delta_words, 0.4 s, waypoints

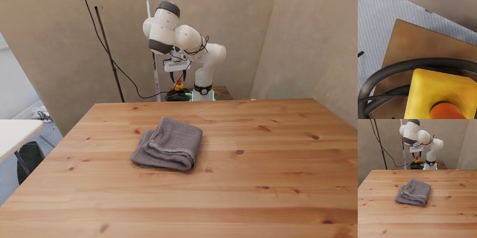R -21 488 1239, 6 98 -18, 94 0 33, 80. Camera 587, -2 57 82, 100 4 0

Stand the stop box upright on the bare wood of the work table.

R right 1 up 1 tipaway 0 close 39
